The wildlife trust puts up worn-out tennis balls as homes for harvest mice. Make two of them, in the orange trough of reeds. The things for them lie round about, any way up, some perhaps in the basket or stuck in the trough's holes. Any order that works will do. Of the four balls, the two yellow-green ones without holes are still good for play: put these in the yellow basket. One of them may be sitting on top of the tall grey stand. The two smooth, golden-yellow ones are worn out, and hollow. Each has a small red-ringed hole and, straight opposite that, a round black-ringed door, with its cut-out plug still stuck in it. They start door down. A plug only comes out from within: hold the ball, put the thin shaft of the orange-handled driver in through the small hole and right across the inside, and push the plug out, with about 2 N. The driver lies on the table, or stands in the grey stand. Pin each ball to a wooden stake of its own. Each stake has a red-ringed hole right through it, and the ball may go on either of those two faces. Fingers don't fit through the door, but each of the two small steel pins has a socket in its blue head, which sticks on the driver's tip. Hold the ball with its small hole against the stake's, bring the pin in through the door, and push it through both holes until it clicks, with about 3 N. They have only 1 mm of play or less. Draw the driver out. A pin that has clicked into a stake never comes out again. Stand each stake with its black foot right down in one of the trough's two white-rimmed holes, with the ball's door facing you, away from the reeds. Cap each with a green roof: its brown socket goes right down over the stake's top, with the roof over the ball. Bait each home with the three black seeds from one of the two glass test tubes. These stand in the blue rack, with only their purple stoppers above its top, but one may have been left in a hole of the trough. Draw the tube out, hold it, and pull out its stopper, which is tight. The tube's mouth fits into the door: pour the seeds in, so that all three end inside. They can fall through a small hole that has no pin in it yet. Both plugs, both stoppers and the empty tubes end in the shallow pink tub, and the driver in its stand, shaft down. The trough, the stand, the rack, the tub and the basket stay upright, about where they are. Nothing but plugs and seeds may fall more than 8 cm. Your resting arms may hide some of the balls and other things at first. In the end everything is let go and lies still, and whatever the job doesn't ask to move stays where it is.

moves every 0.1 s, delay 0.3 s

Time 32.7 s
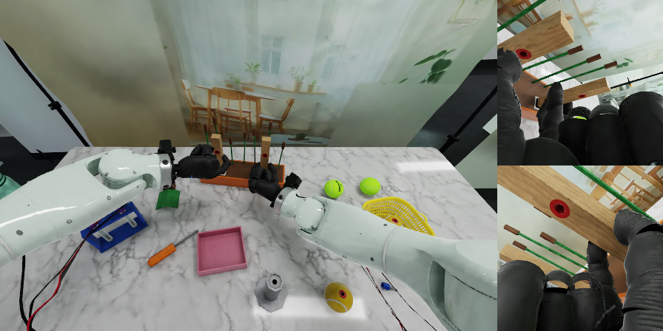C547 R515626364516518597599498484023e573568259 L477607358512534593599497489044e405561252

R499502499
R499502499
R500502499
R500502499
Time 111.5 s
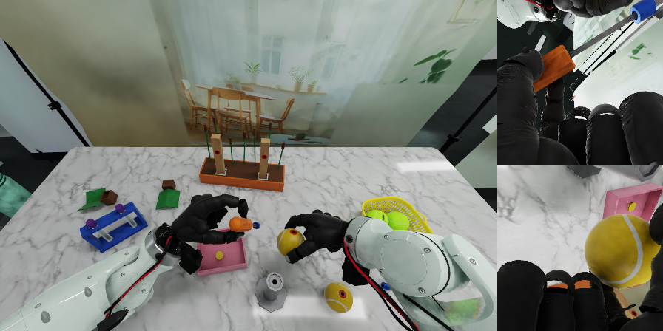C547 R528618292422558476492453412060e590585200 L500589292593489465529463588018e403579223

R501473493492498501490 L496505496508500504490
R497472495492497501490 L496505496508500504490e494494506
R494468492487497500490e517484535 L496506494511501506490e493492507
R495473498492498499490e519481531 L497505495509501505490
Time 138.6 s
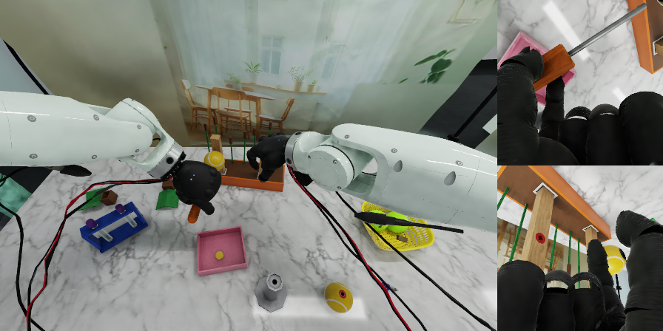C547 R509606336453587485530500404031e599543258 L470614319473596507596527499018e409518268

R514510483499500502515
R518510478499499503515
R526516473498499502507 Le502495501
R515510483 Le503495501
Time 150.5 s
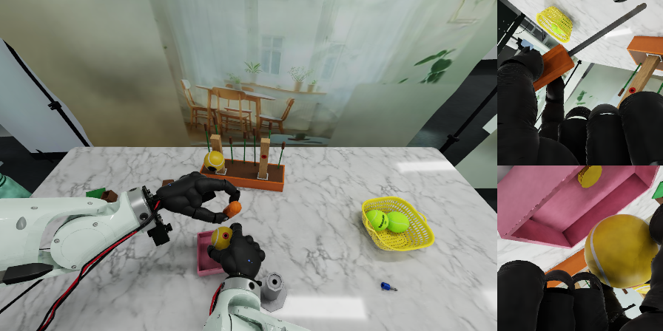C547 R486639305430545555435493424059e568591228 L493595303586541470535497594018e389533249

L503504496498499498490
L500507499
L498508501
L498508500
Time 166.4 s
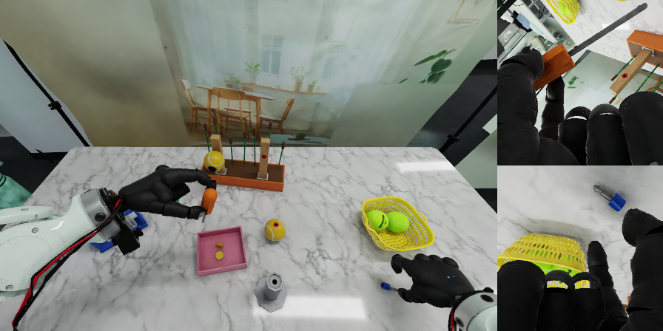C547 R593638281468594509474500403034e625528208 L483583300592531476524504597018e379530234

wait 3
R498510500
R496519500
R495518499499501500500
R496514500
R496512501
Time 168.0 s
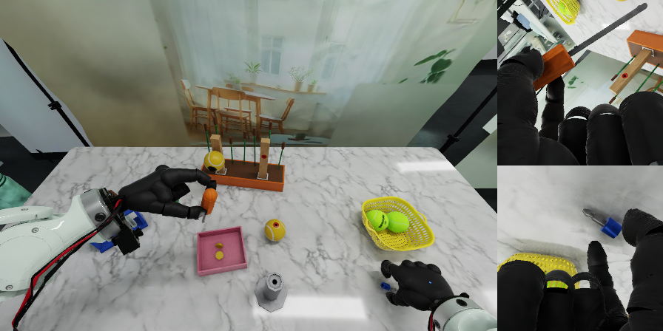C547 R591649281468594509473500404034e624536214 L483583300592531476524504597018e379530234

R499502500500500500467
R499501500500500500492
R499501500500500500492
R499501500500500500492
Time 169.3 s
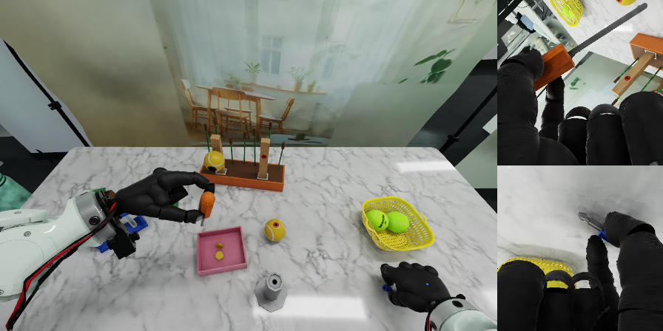C547 R591649280469595508473499404012e624536214 L482582296592528473526505596018e378529231

R486472509504501510492 L486495467495503493490
R491482507503501506492 L491498480497502496490
R489484509503501506492 L493497479497502496490
R482482510504502510493 L492492471497503494490
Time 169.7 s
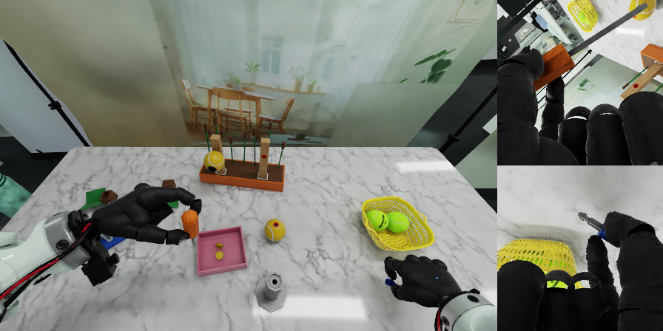C547 R587640282461592510471499404012e625530210 L478579286593520469530506595018e375529222

R479478512505502511493 L491492466496502493490
R487486507503501506493 L494495479497501495490
R482483511504502509493 L512489487496503494490
R471476515505503515493 L529479487495504491490
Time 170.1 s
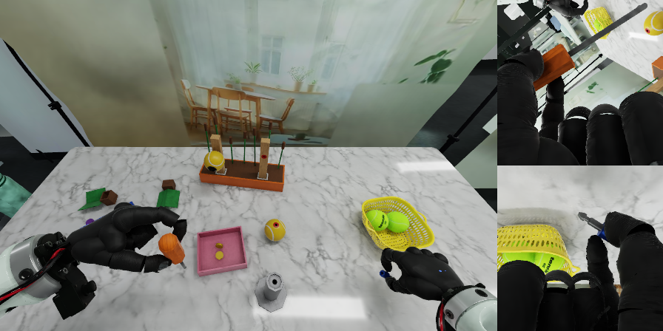C547 R582633285451586515469499405012e625528209 L475576275593511465535508593018e374528214

R469476516505502514493 L535481496496505491490
R474480513505501512493 L533489510496505492490
R476482512505501511493 L532493517496504493490
R484488508503501506493 L520496511498503496490e508510525
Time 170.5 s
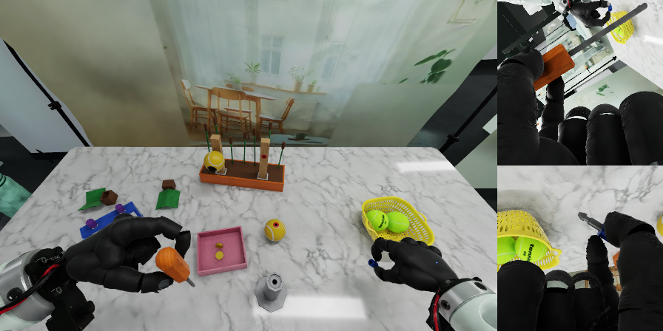C547 R573626289439576521465498406012e625528209 L481570270592499461539509592018e374528214

R483488508503501507493 L519499512498503497490e509512524
R480485511503502510493 L524500520497502495490
R476482512504502511493 L529498522497504493490
R484487508503501507493 L519499514498503496490
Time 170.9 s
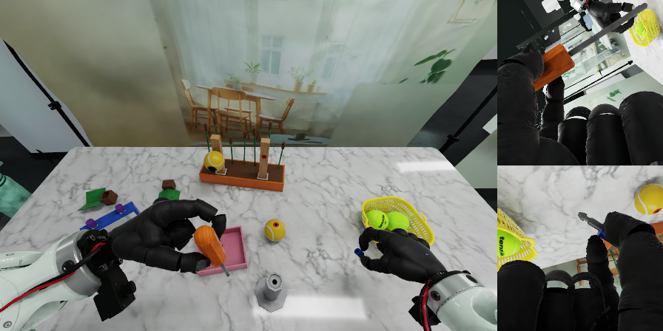C547 R565620292430566526463498407011e625530211 L491567275589489456545509589018e378532229

R484488507503500507493 L518502516498502496490
R480484510504501509493 L522502523497503494490
R476482512504502511493 L526503525497504494490
R484488508503501507493 L517503516498502496490
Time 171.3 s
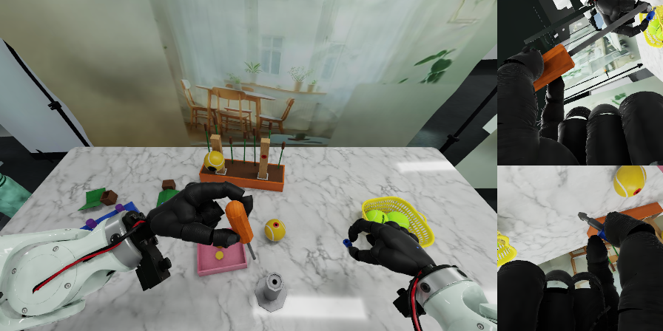C547 R558615296423556530461497408011e624532213 L500566282586480454549509587018e384536241

R484488508503501507493 L517504517498502496490
R480484510503502510493 L520506525497503494490
R475482510504501511493 L524507528498504493490e531524520
R484488507503501507493 L516506518498502496490e519520508
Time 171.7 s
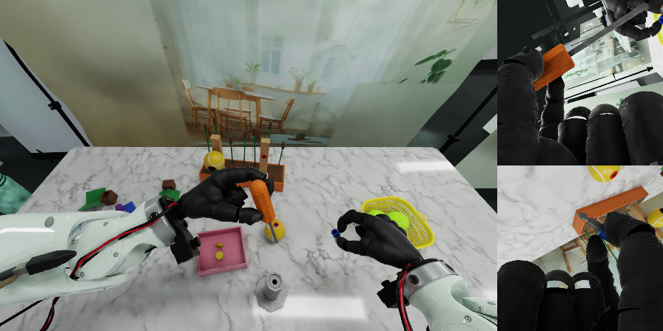C547 R551610299418545535459495409011e624535216 L508567290583471452553509584018e393541252

R493495503 L515507518497501496490
R498498501 L520509524497502494490
L524510526497503494490
L516508517498502496490e523523503
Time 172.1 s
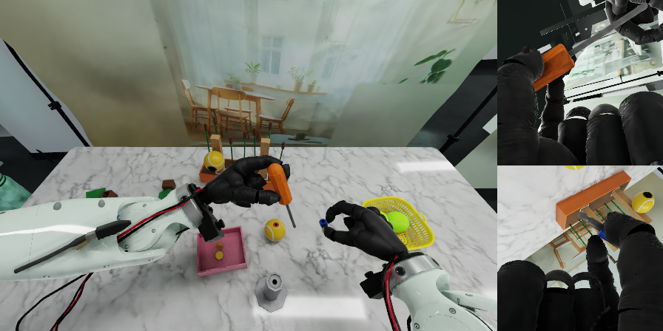C547 R544606302414534538458494410011e623538219 L516569299578463449557508582018e403548259

L514510511499501497490e519525497
L513512512498500497490
L514511510498501497490
L511509509e518519496
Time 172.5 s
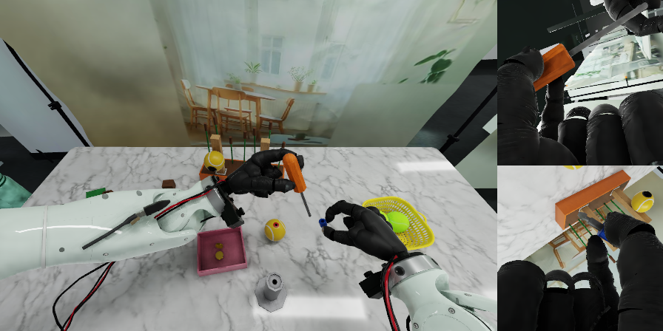C547 R544606302414534538458494410011e622539219 L523572307573456447561506579018e414555263

L508507506e512518493
L504507504
L503507500
L504508498
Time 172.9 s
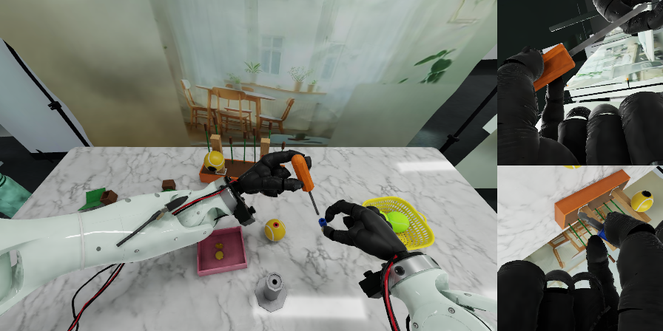C547 R543605302414533538458494410011e622539219 L528576310571453447562506578018e421561262

L504507499e506514492
L504507499e506516490
L502506501
L502505500
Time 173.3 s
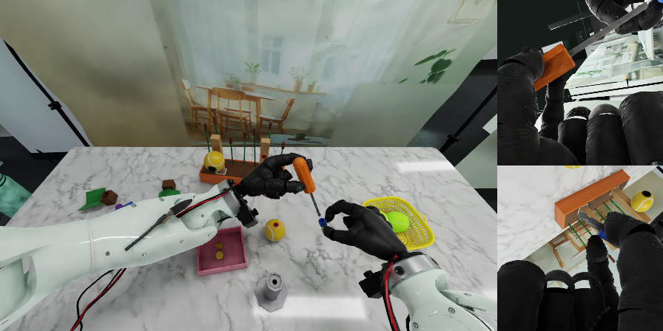C547 R543605302414533538458494410011e622539219 L530578310571453447562506578018e424565261

L501502500
hold
hold
L501501501499500499490
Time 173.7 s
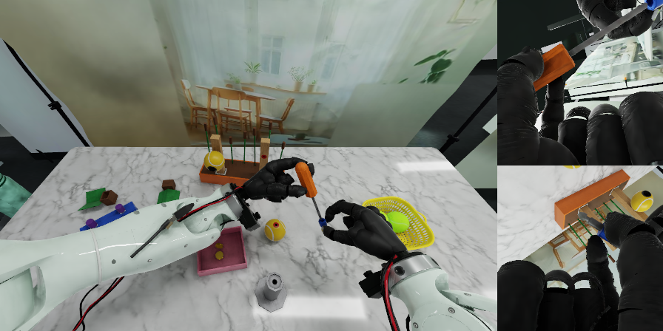C547 R543605302414533538458494410011e622539219 L530580310571453448562506578018e425568258

L501501501
L502503500
L502503499e503509493
L502504499e504511491
L501504501
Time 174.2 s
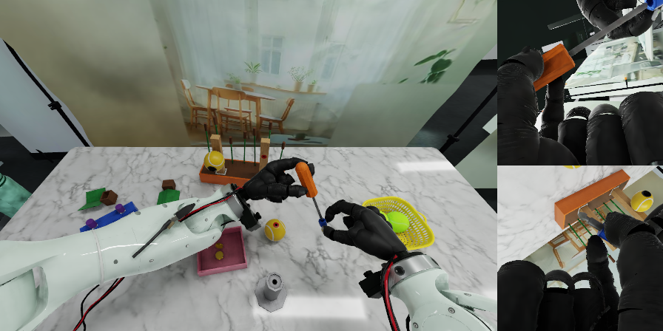C547 R543605302414533538458494410011e622539219 L531581310571452448562506578018e426569258

L502505500
L503506499
L504507498
L503507498e506510492
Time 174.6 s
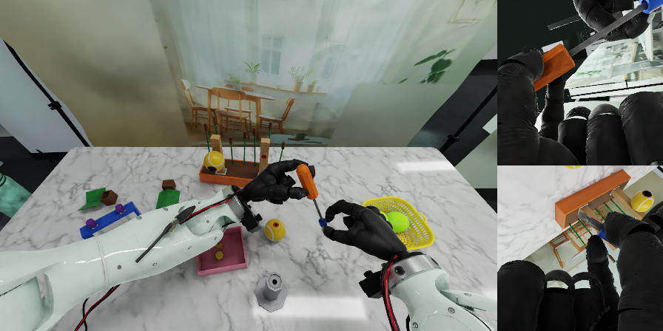C547 R544605303414534538458494410011e622539219 L531582310570452448562506578018e427572256

L503507497e505511491
L503506498
L503505498
L500500500
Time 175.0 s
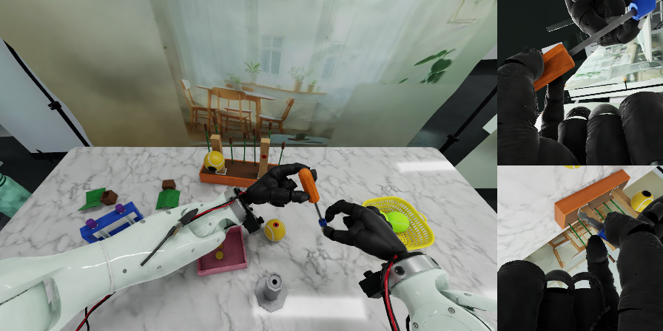C547 R543605302414534538458494410011e622539219 L532584309570452448562505578018e428574255

hold
hold
hold
hold
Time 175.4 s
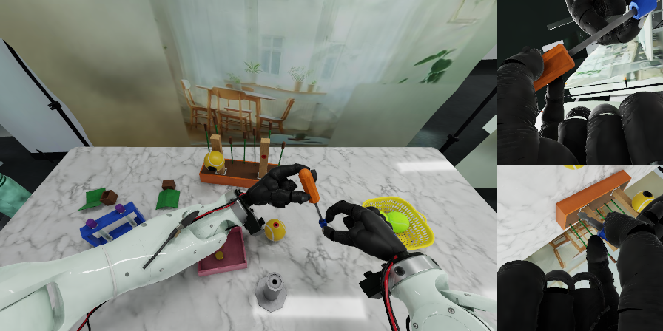C547 R544606302414534538458494410011e622539219 L532584309570451448561505579018e429575254

R504499500500500499533
R507499499500501499533
R511498498500501499519
R512500495
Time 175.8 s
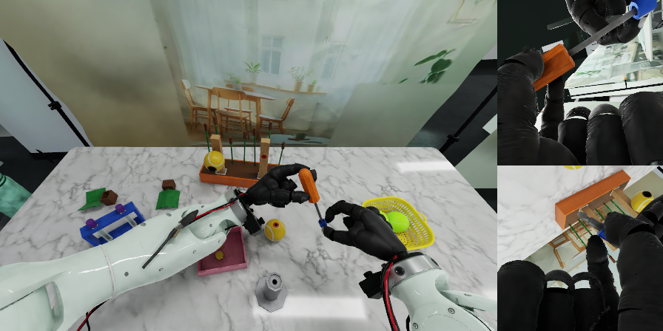C547 R544605302414534538458494410015e623538219 L532584309570451448562506579018e429575254

R511500495
R509501495
R510500494
R511498493499499500500
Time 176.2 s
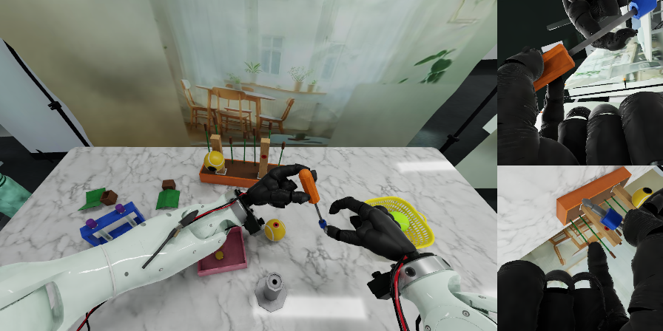C547 R547603302414534539458495410036e623536217 L533584309570452448562506578018e429575254

R508500495
R505503498
R502503499
R502503499
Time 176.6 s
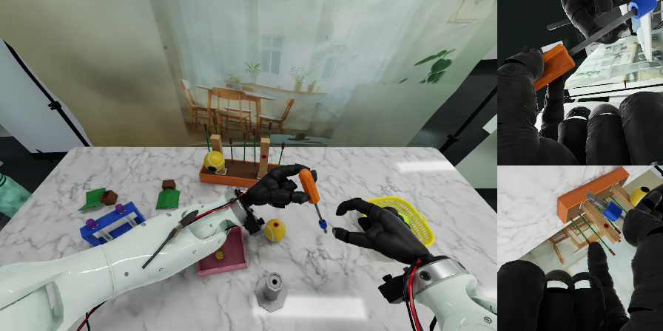C547 R549602300413533537459495409036e624533214 L533584309570452448562506578018e429575254

R502503499
R502503499
R502503499
R502502499
R502502500
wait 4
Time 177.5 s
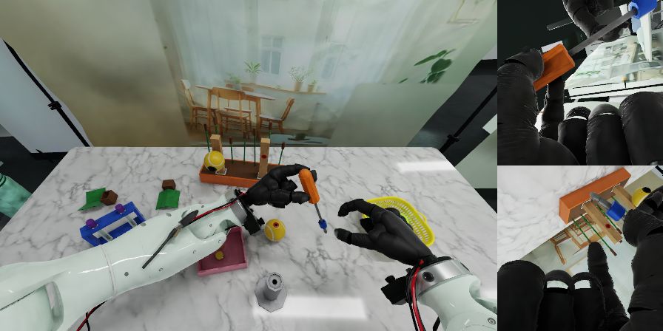C547 R550602300414534537458494409036e624533213 L532584309570452448562506578018e428575254

R501506501500500498500 L491490500
R502512502499499496500 L481481500
R494520506498498493515 L474474501
R486525511498498491515 L473472501e471494491
R481523512498498492507 L475473500e474496489
R481523514498498491522 L485485500
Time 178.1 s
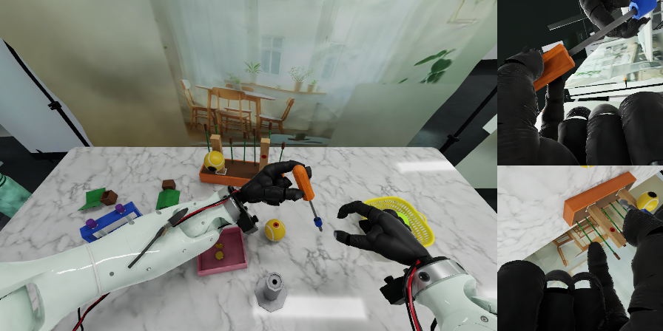C547 R551606300415538536459495409040e624534215 L528580309570451448562506578018e423573253

R480524515498497490521 L495495499
R481522515499497491509
R481522515499498491515
R481524514498498491515
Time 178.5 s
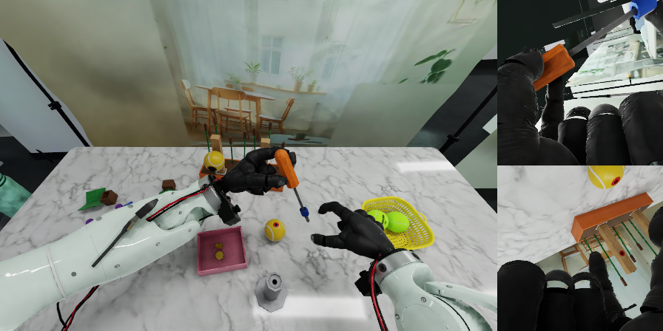C547 R544618304420552532461496408065e620543223 L520572309571452448562506579018e415571250

R482521512498497492507
R489513508499498495500
R492510507500499496500
R492512506500499496500 Le503505496
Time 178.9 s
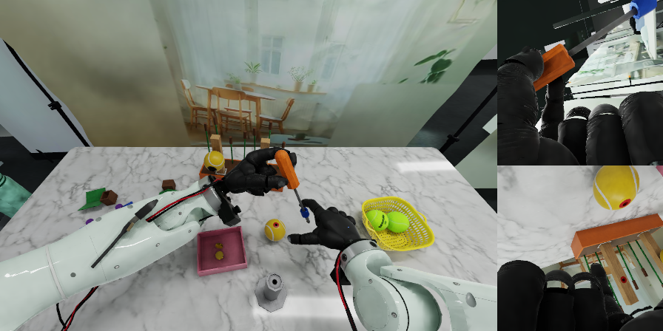C547 R536628310427563527464499407083e614551232 L520572309570451448562506578018e414571250

R491511505 Le503505496
R494510505500500498500
R495508504500500498500
R495506503500499498500
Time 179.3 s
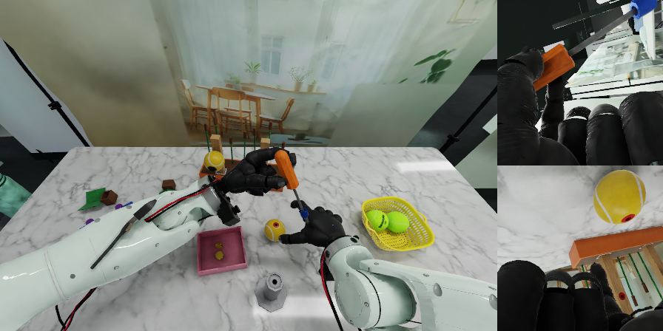C547 R533633312430567526465500406084e610555236 L520572309571452448562506578018e414572249

R496506502
R496505503500500498500
R496505503
R496504502
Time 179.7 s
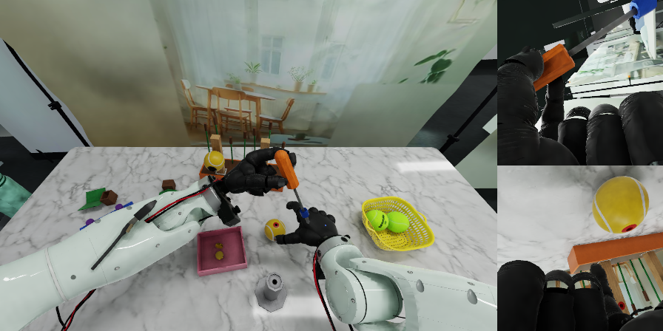C547 R531637313432569525466500406084e608558239 L520572309571451448562506578018e415572249

R498503501
hold
hold
hold
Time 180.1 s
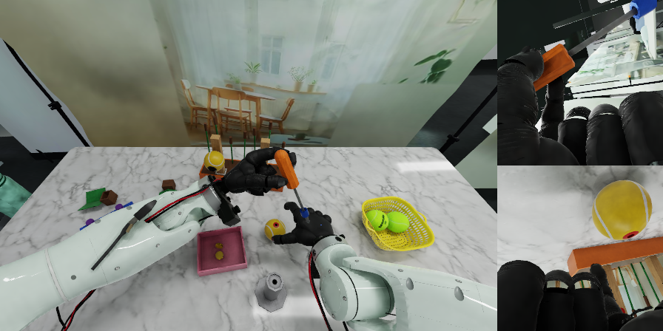C547 R530639314433570525465500406084e606559240 L520572309570452448562506578018e415572249

hold
R495509502499499499500
R492517503
R493515502
R495513502
R496512502
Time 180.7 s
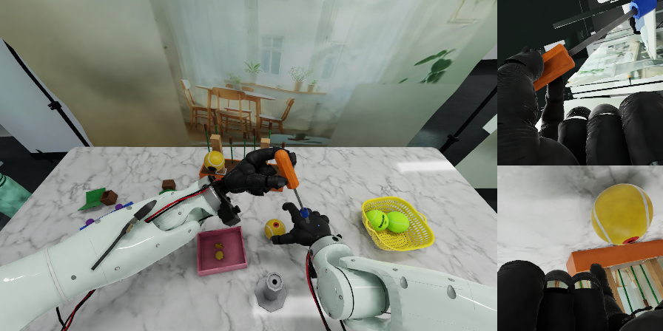C547 R528641315434571524466500406084e604560241 L520572309570452448562506578018e415573249

R496511502499500499500
R497509501
R498505501
R498505500
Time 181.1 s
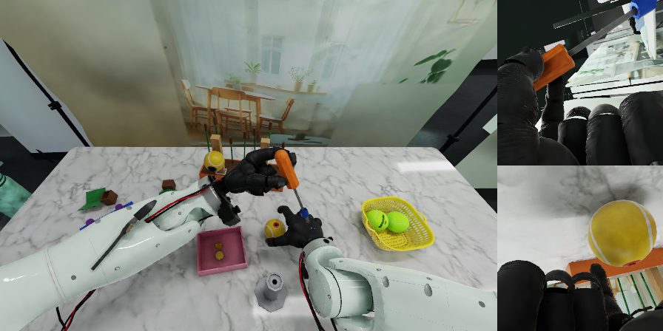C547 R526646315434571523466500406084e601564242 L520572309570452448562506578018e415573249

R497506501
R497507501
R498506501
R499504500500500500460
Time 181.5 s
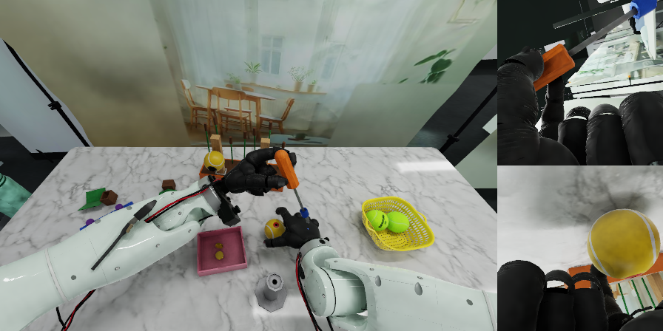C547 R525649316434572523466499406084e599565243 L520572309570452448562506578018e415573249

R499501500500500500460
R500500500500500500460
R500501500500500500460
R500501500500500500460
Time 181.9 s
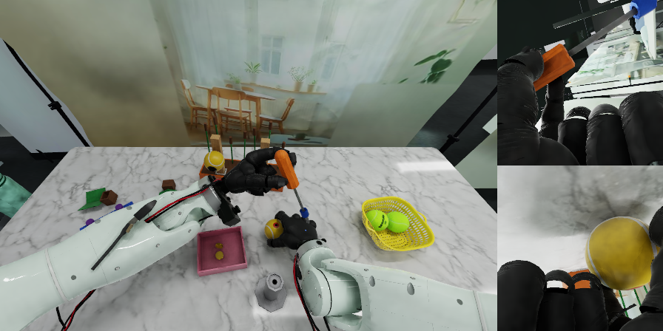C547 R524651316434572523466499406061e597566243 L520572309570452448562506578018e415573249

R500501500500500500460
hold
hold
hold
